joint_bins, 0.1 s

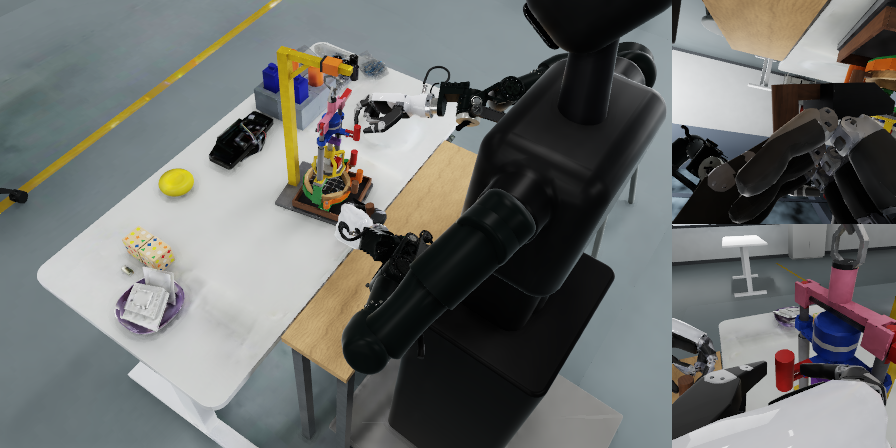R joints 39 -24 28 101 -69 -33 -28, 439 -19 267, 23 96 -19, 97 -24 -3, 26, tips -15 120 192, -16 174 200, -26 128 150, -48 134 143, -69 139 137. L joints -21 40 -21 -118 75 35 34, 317 87 164, 19 -95 -24, 95 24 -20, 19, tips 57 137 190, 60 178 201, 60 135 146, 80 139 136, 101 145 128. Camera -145 775 1143, 40 -48 -78, -77 -64 0

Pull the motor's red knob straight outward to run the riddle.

128 130 128 127 127 128 127 84 128 128 128 128 128 128 128 128 128 128 128 128 128 128 128 128 128 128 128 128 128 128 0 128 128 128 128 128 128 128 128 128 128 128 128 128 128 128
